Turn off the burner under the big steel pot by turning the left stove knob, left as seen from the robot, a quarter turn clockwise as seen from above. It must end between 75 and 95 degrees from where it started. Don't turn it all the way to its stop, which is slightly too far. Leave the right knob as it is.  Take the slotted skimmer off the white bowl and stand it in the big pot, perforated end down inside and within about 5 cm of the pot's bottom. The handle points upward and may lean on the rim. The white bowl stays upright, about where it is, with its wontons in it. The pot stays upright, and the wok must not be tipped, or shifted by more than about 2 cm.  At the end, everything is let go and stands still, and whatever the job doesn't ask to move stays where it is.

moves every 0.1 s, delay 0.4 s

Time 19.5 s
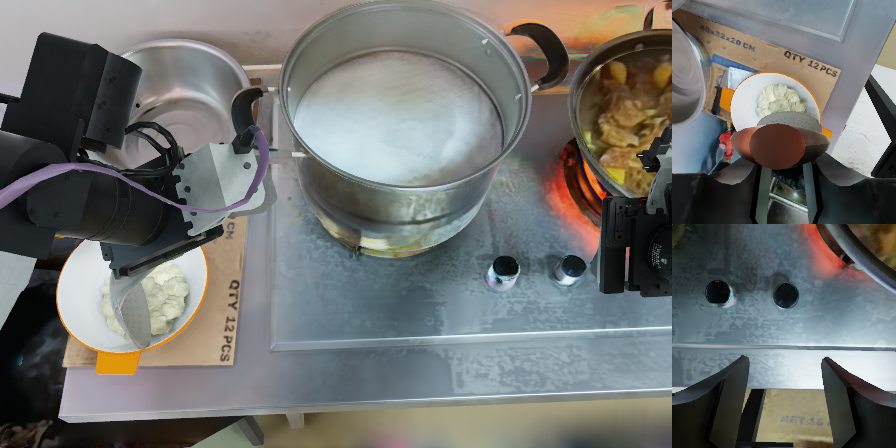C562 R583659325495577563600501507059 L461630317537586537533525409023

L529413488514489465490
L533412492513489465490
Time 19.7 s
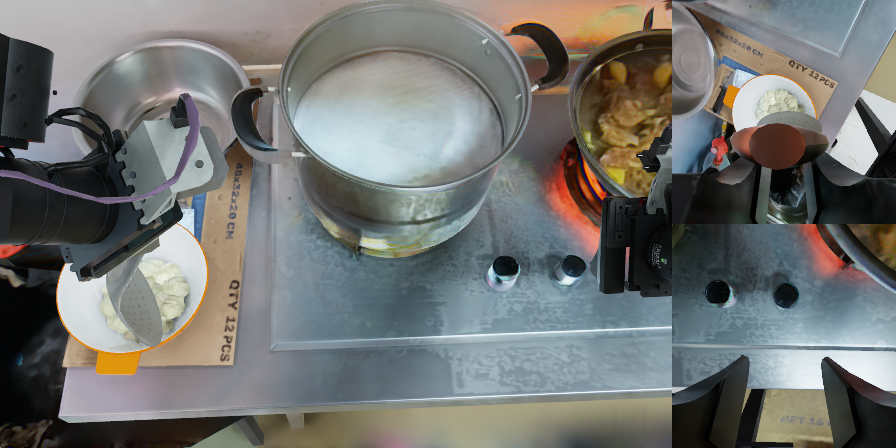C562 R583659325495577563600501507059 L458620315544578545545524414023

L538413502515489466490
L543413515516490467490
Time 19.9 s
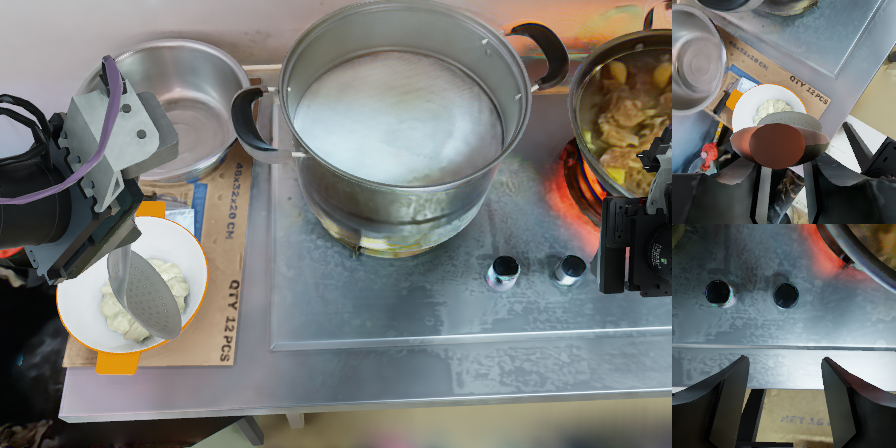C562 R583659325495577563600501507059 L458609312550568554556522420023

L546422539518488469490
L547422556521485469490
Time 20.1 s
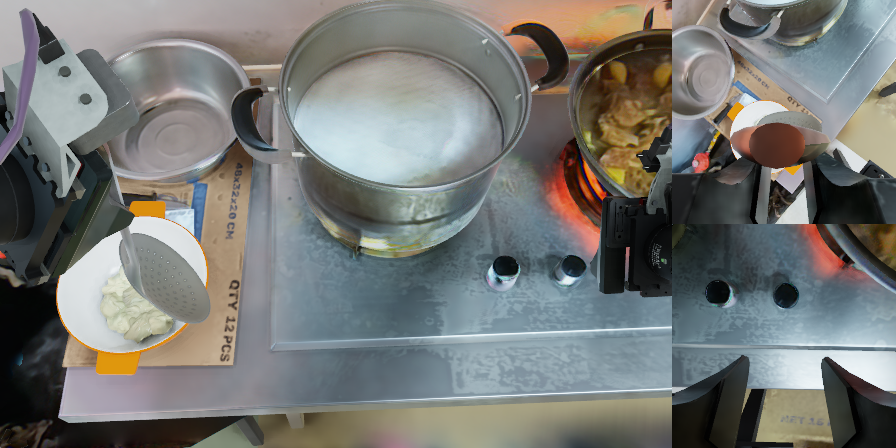C562 R583659325495577563600501507059 L460597309554557562565518426023

L549431574523483471490
L550434583526482471490
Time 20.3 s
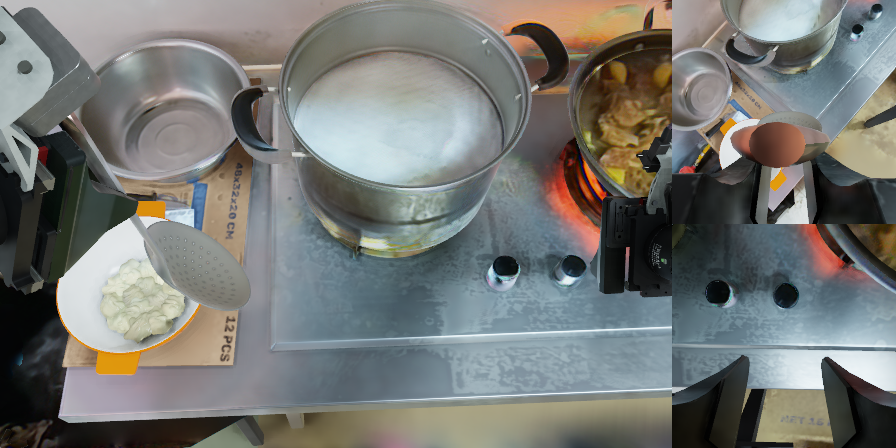C562 R583659325495577563600501507059 L466586305558546567570513430023

L551438586528484473490
L551437584531486473490
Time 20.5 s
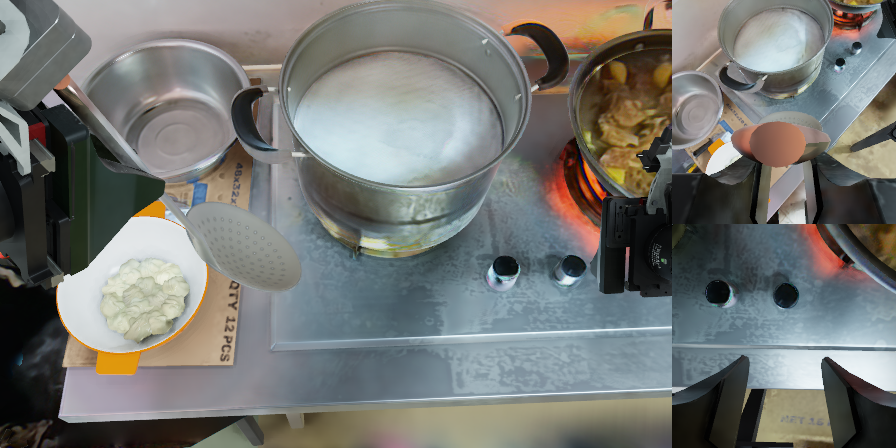C562 R583659325495577563600501507059 L473578305562536570573508432023

L546433574533489474490
L543434565533492475490
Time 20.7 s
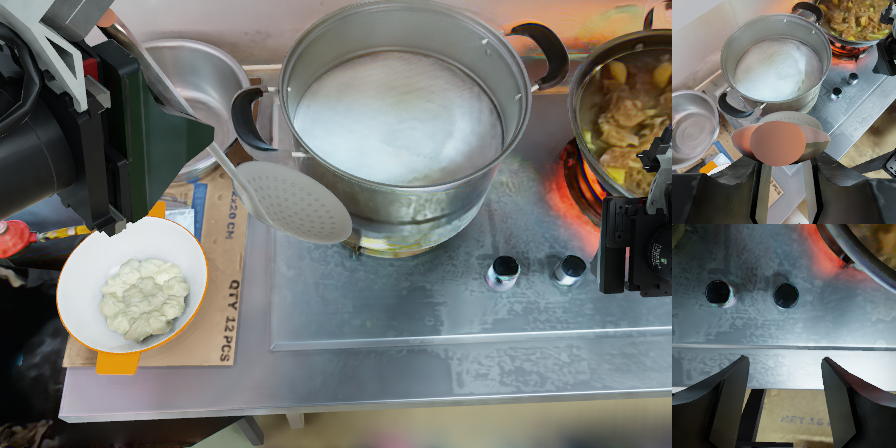C562 R583659325495577563600501507059 L481574314560529574577504436023

L537438555531494477490
L533443547529496480490
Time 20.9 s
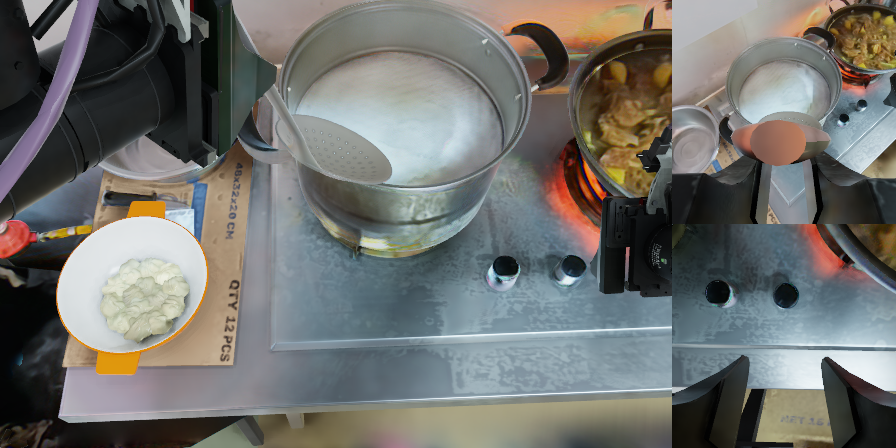C562 R583659325495577563600501507059 L489574326556522580581503442023

L527448537526498483490
L522451529524499485490
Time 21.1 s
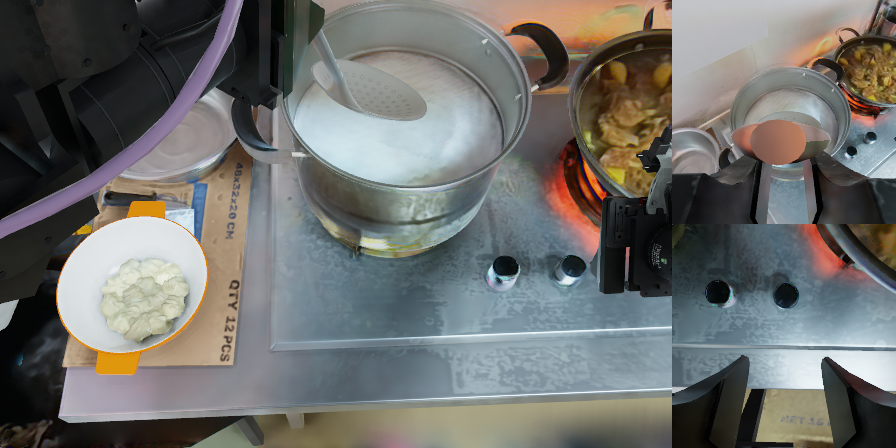C562 R583659325495577563600501507059 L496572337552513584585503447023

L514453517521500487490
L508453508519500488490
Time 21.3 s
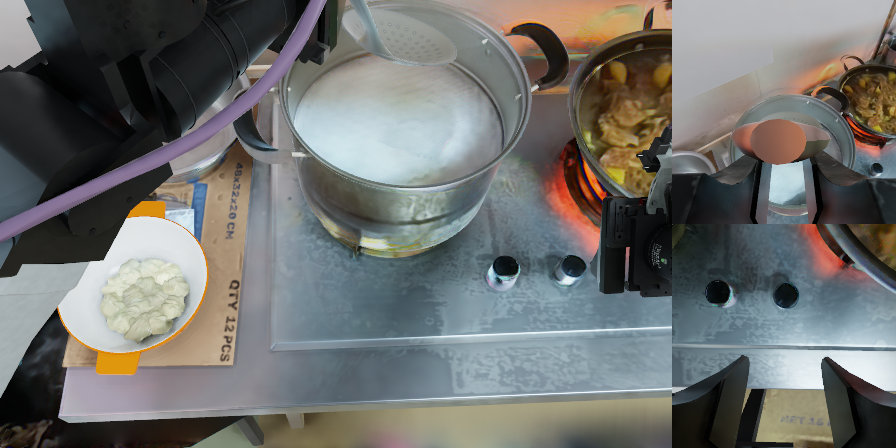C562 R583659325495577563600501507059 L502569345550503587587503450023

L504453502518501489490
L503454500517501489490
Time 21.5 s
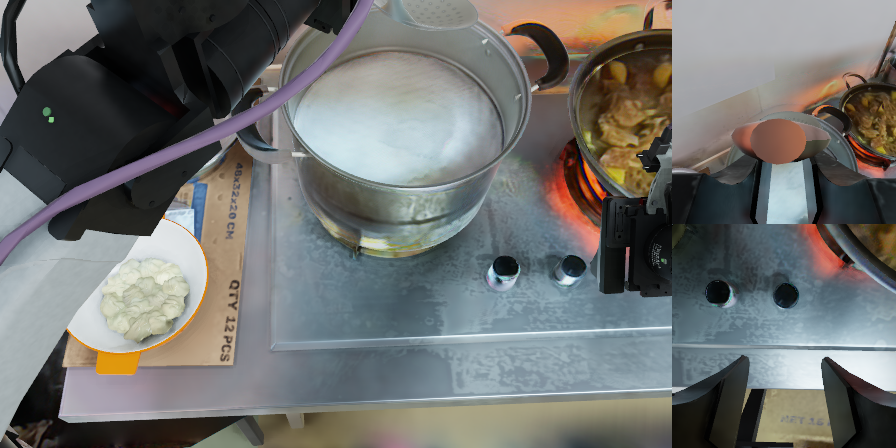C562 R583659325495577563600501507059 L506569351548498588588502452023

L503456501517502490490
L503457500516502490490
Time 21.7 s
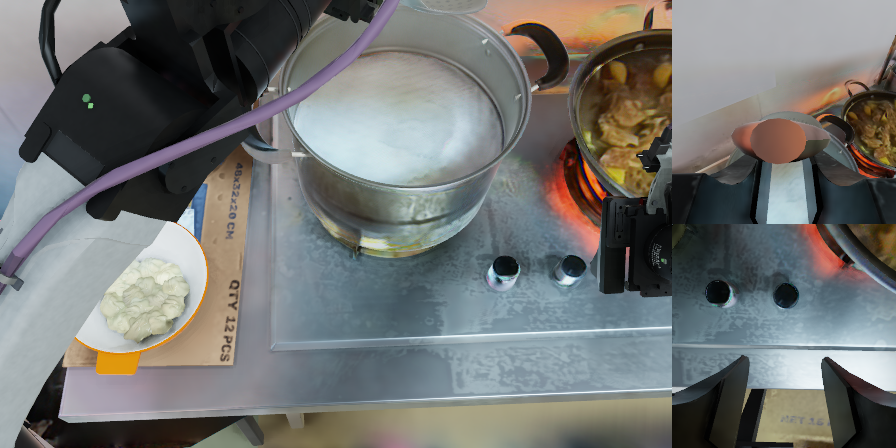C562 R583659325495577563600501507059 L508569354547495588588502453023

L503459500515502490490
L502464500514502491490
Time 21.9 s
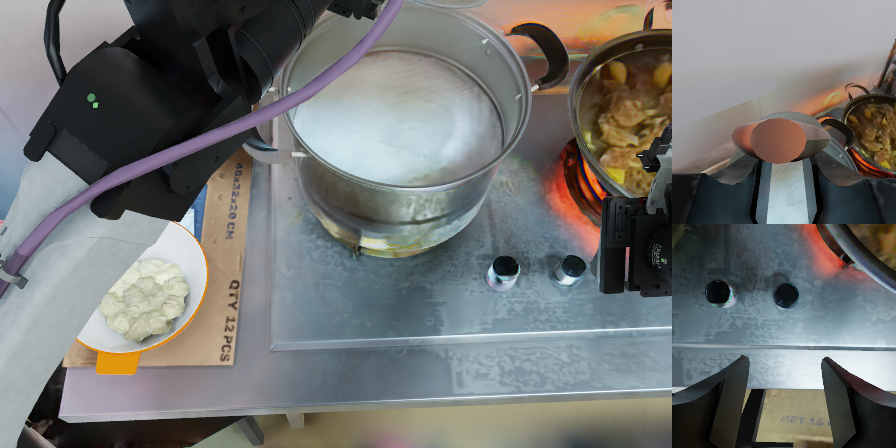C562 R583659325495577563600501507059 L508568354547494588588502453023

L501469499512501492490
L501475499510501493490
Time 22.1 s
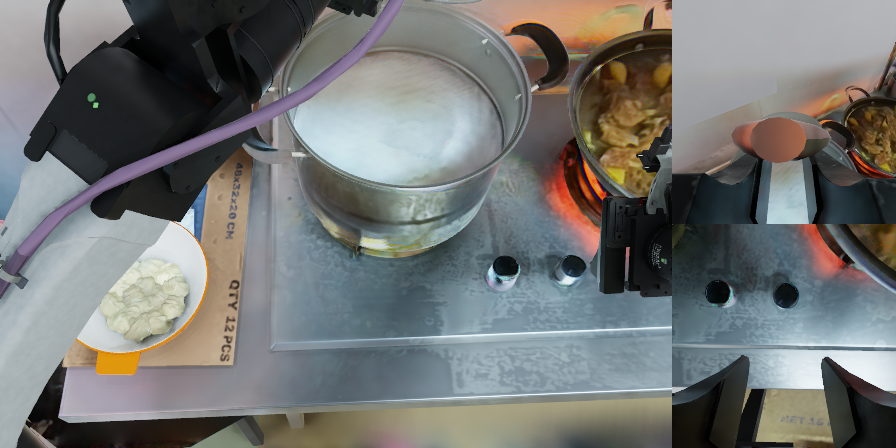C562 R583659325495577563600501507059 L508567354547492588588502453023

L501481499507501495490
L501487499505501496490
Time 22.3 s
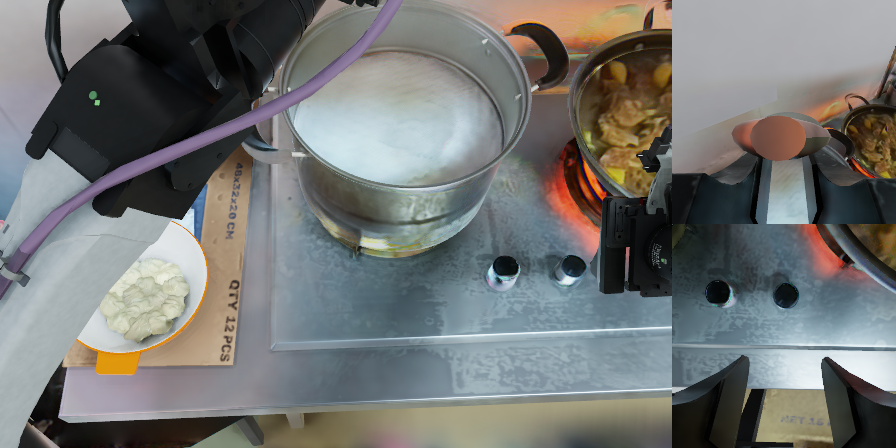C562 R583659325495577563600501507059 L509564355546488588589502454023

L501492499503501498490
L501496500
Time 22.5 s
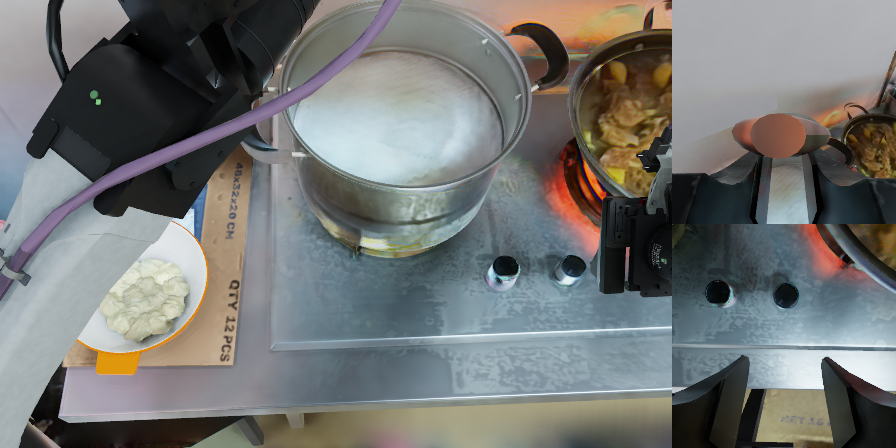C562 R583659325495577563600501507059 L508561355546484587589502454023

hold
hold
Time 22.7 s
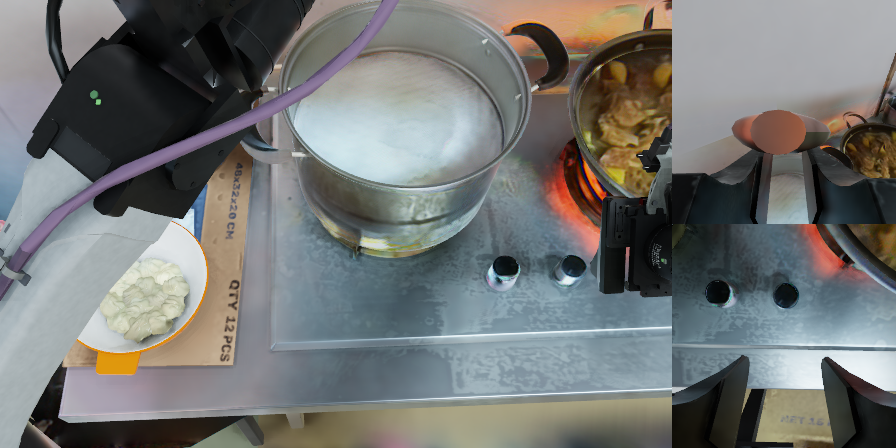C562 R583659325495577563600501507059 L508558355546480587589501454023

L500502501
L500502501
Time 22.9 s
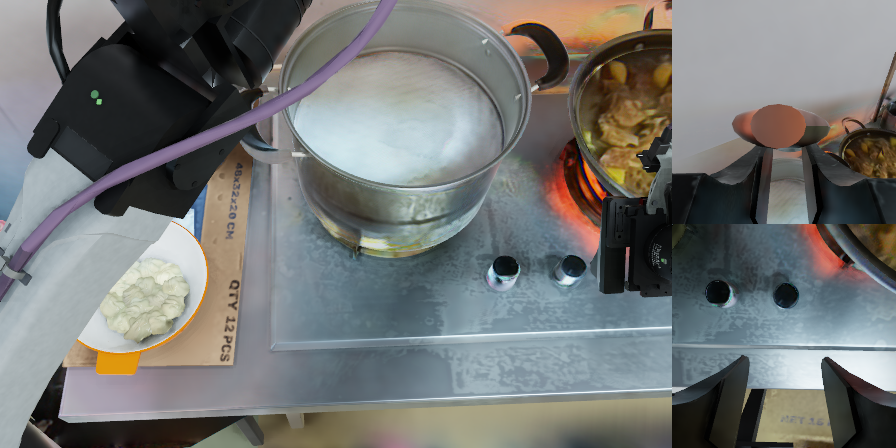C562 R583659325495577563600501507059 L509557354546477586588501453023

hold
hold
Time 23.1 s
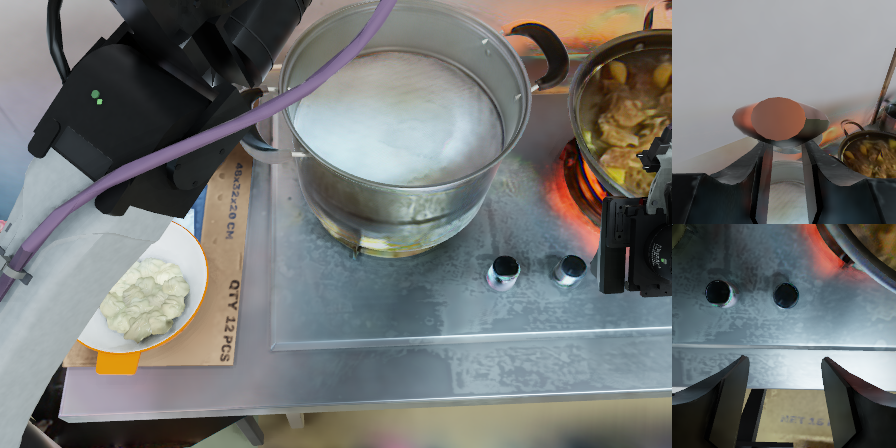C562 R583659325495577563600501507059 L509556354546476586588501453023

hold
hold
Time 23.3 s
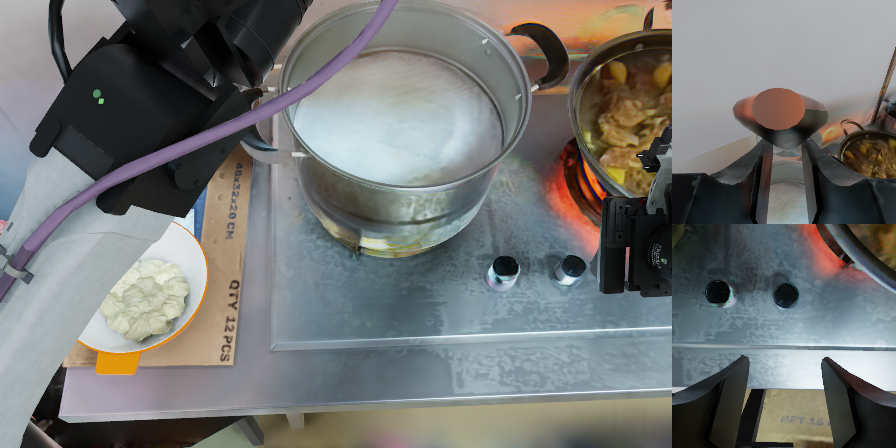C562 R583659325495577563600501507059 L509557354546477586588501453023

hold
hold
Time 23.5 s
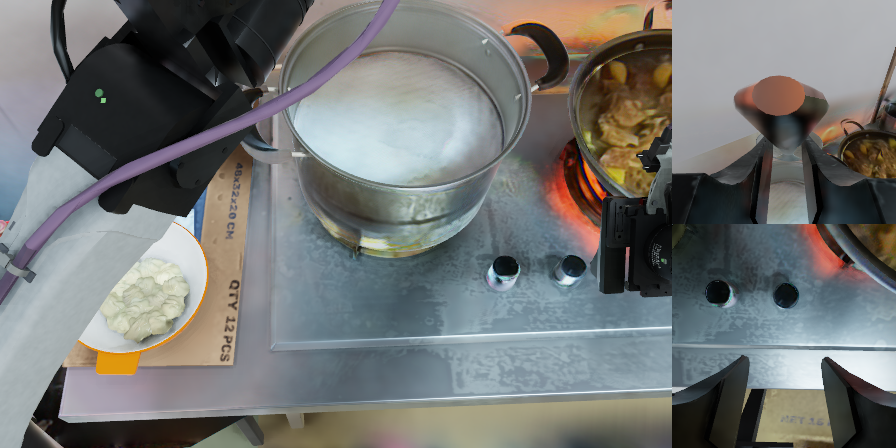C562 R583659325495577563600501507059 L509557355546477586588501453023

hold
L500502500
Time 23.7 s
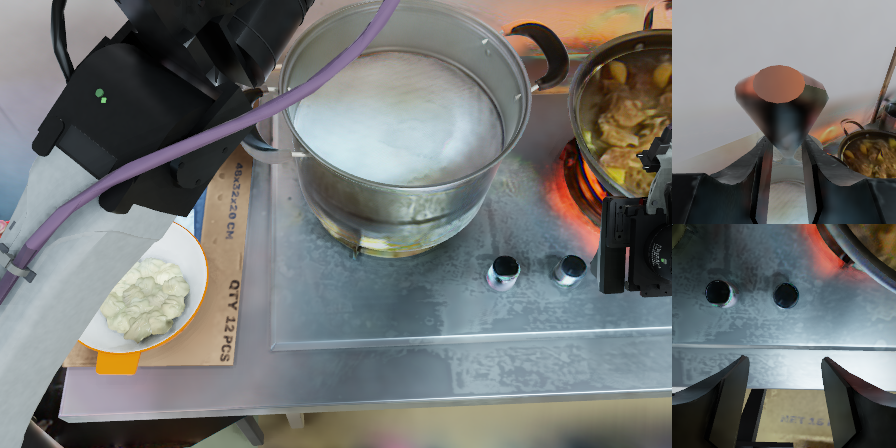C562 R583659325495577563600501507059 L509557355546477586588501453023

L500503500
L500503500
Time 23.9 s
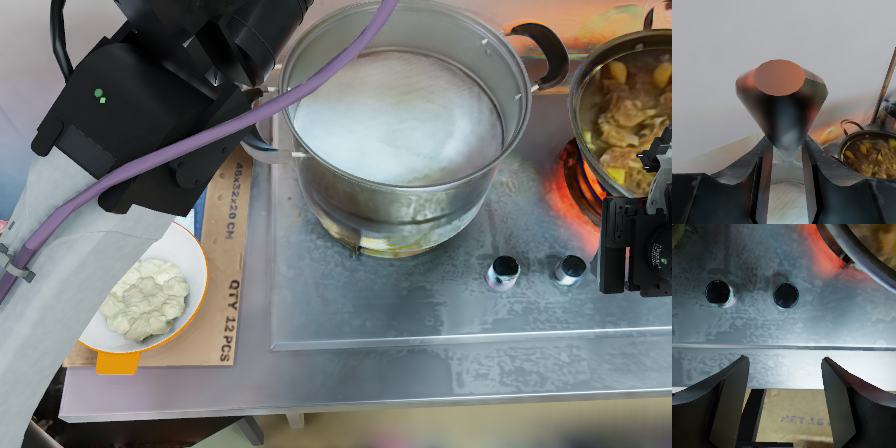C562 R583659325495577563600501507059 L509557355546477586588501453023

L498513498497500501490
L497523496495500503490
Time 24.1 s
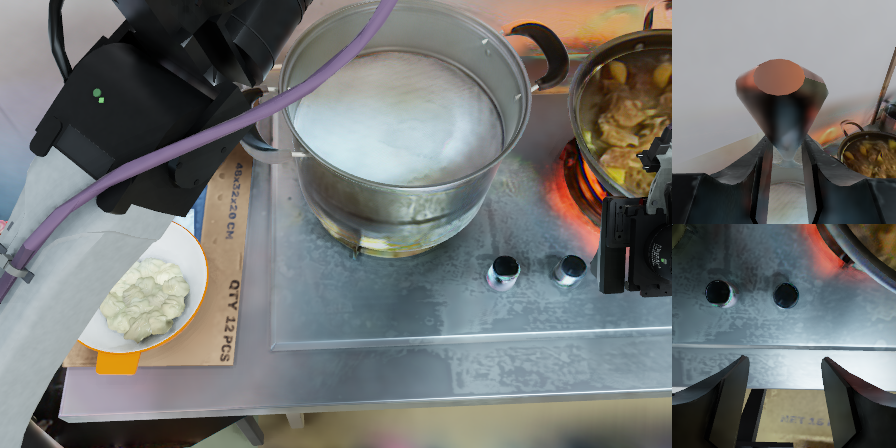C562 R583659325495577563600501507059 L509556354546476586588501453023

L496538493493500504490
L492539487493500503490
L487539481494500501490
L485535477497500499490
L486540478498500497490
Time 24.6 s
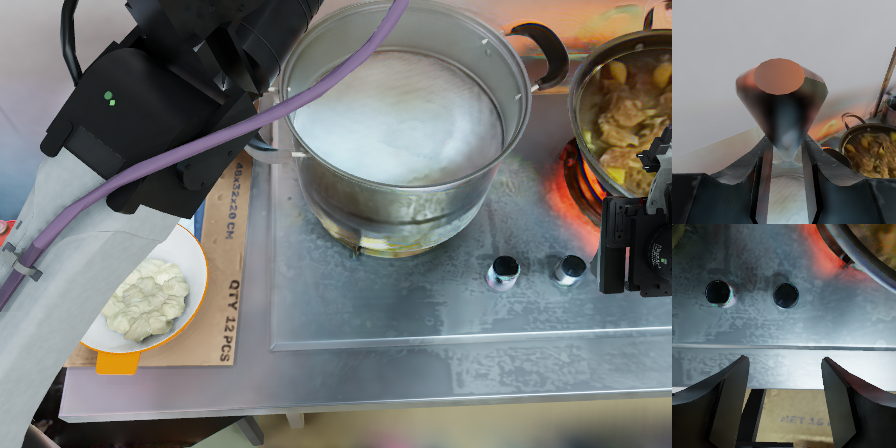C562 R583659325495577563600501507059 L510563356547482587588502453023

L489544481499500496490
L493547484500500495490
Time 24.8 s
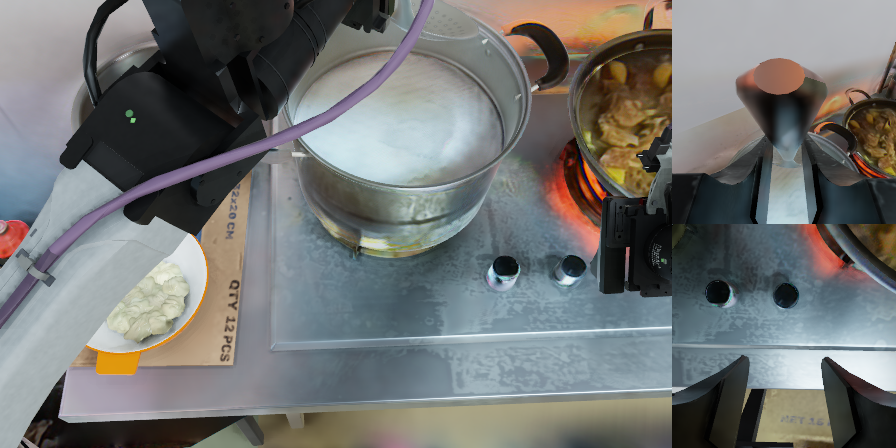C562 R583659325495577563600501507059 L510574356548492588588504453023

L495549487501500494490
L495543488503499493490
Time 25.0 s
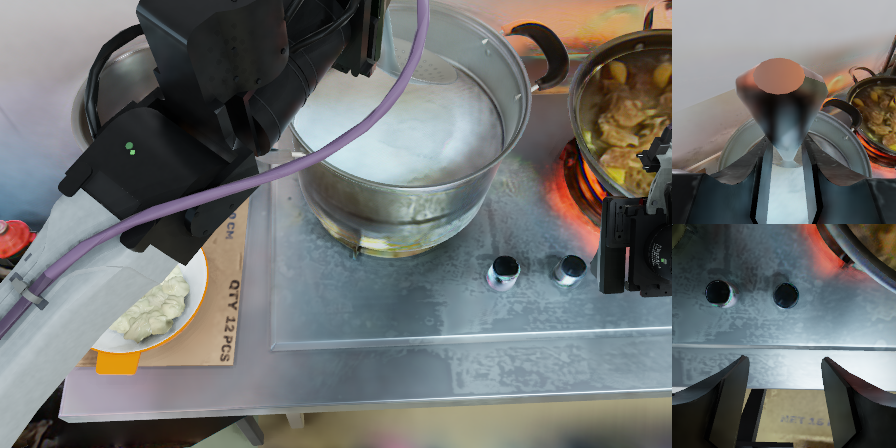C562 R583659325495577563600501507059 L508584353548498588588505452023

L496537488505499492490
L496526489507499491490
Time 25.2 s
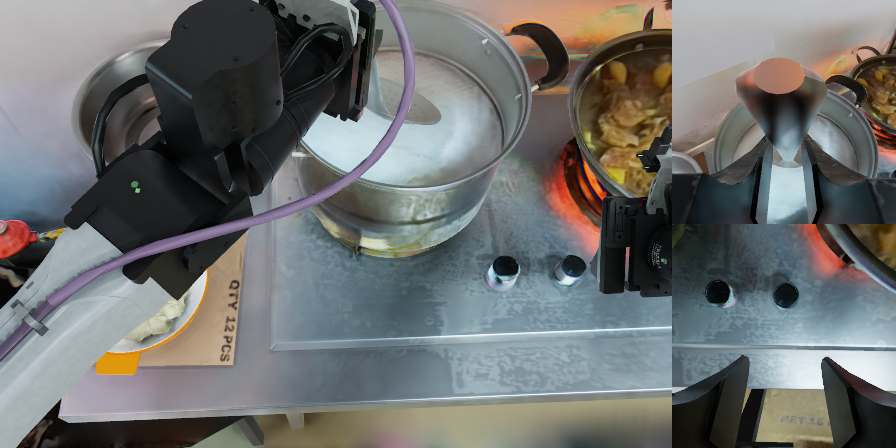C562 R583659325495577563600501507059 L506596351548503588588505452023

L496518490508499490490
L496511492507499490490
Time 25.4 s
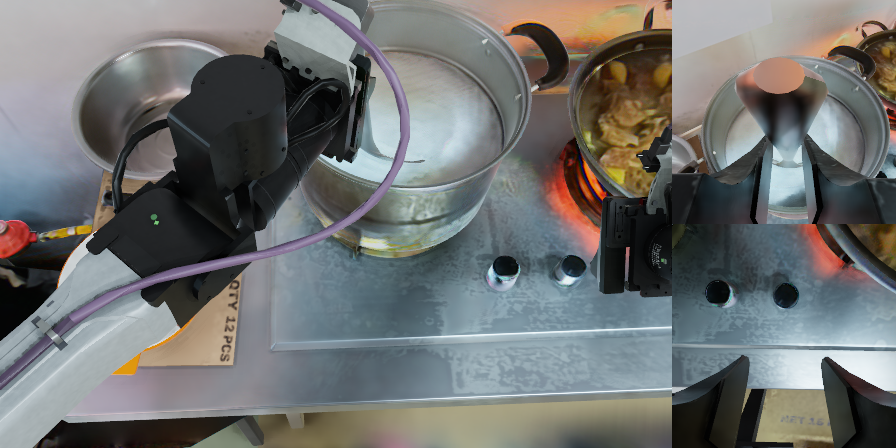C562 R583659325495577563600501507059 L505610350548509587587505452023

L496516493505499492490
L497517493503499494490
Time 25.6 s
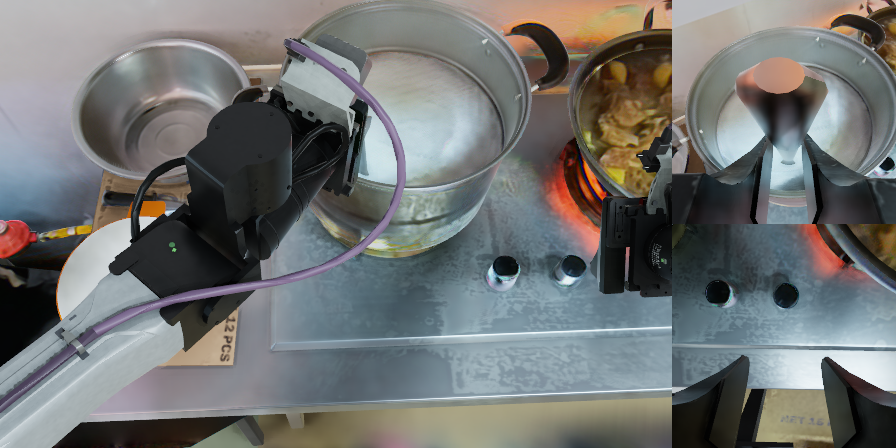C562 R583659325495577563600501507059 L505621348548511587587506451023

L497518493501499496490
L497514494
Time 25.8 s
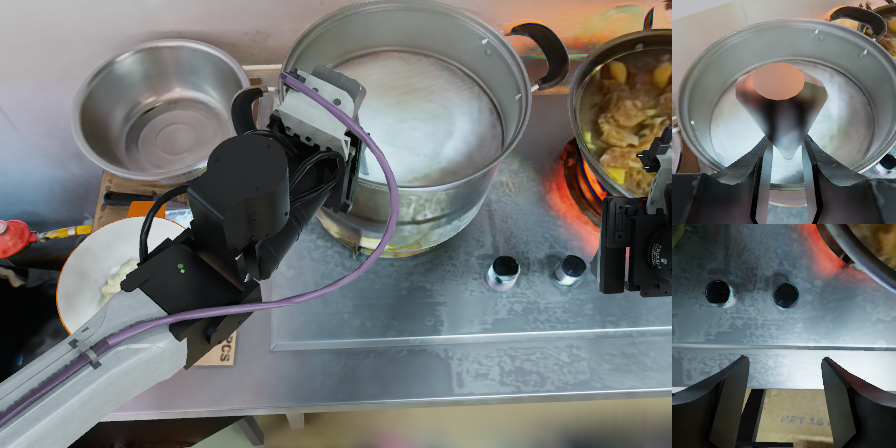C562 R583659325495577563600501507059 L505625347548507587587505451023

L498511494
L498511494
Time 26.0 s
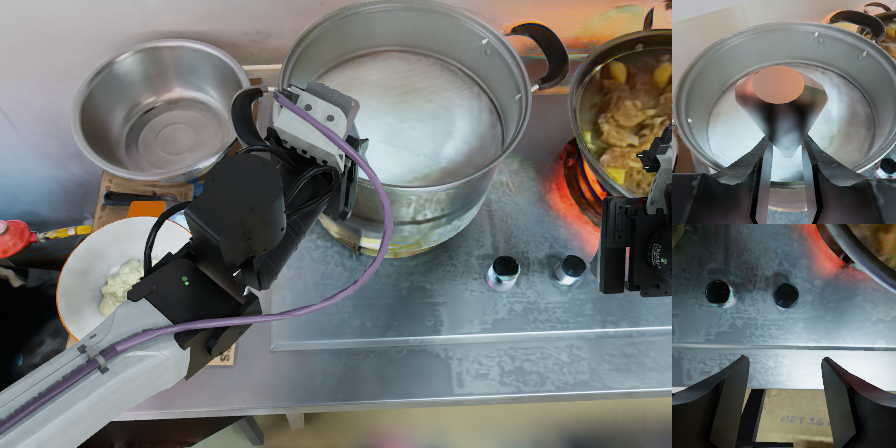C562 R583659325495577563600501507059 L505627347549502587587504451023

L498510494
L498510494
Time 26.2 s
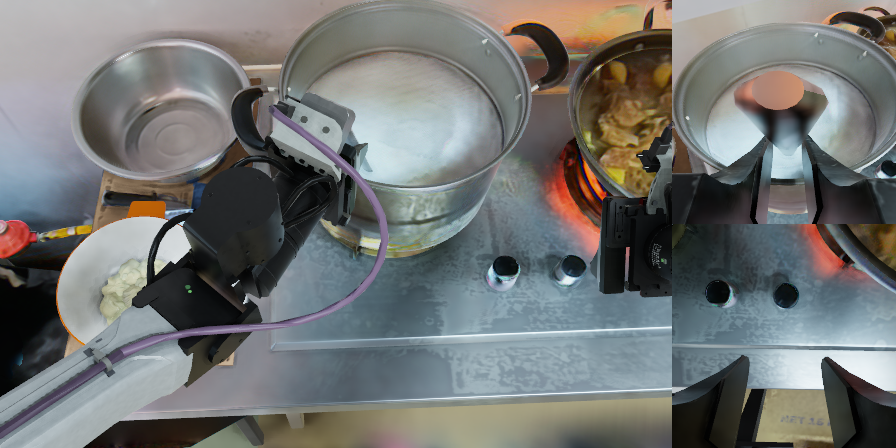C562 R583659325495577563600501507059 L504628347549500587587503451023

L498510495497499499490
L497509495497499499490
